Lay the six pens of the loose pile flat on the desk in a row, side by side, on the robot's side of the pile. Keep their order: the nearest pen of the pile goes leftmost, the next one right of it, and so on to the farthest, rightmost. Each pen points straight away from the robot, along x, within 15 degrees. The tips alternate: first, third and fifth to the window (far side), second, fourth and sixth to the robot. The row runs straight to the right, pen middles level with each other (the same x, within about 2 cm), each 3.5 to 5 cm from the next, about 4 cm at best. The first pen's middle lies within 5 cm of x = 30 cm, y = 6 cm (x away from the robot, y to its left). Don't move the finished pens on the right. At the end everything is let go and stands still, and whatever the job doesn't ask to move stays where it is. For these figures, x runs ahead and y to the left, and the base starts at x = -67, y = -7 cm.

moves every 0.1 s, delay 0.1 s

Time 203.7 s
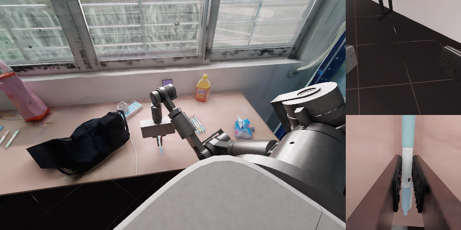C544 R479693382500600500599500514010e533647339 L324713265449567555574501567094e414664160 E458544

R497513495500505500500
R499508497
R500503500
hold
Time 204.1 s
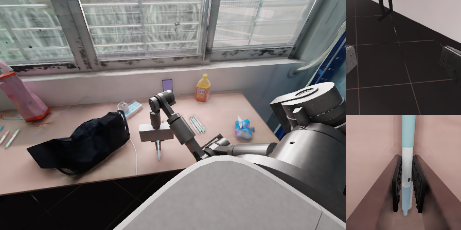C544 R479697381500600500600500510010e532649335 L324713265449567555574501567094e414664160 E458544

hold
hold
R500500500500500500511
R500501500500500500511
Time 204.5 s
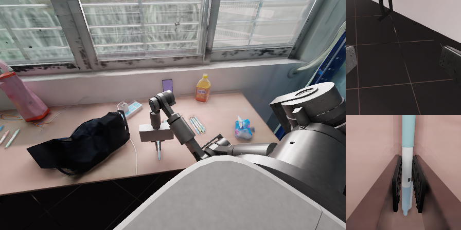C544 R479697381500600500600500510016e532649335 L324713265449567555574501567094e414664160 E458544

R500496500
R500491500
R501484503500496500500
R503479507500492500500
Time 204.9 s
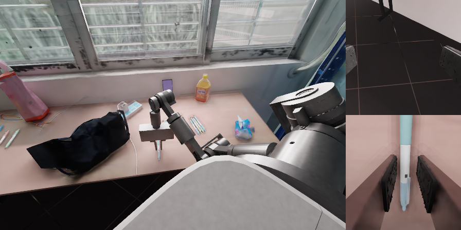C544 R479694380500600500599500512021e533648337 L324713265449567555574501567094e414664160 E458544

R507476517500481500500
R511476525500472500500
R515482534500464500500
R517488538500457500500
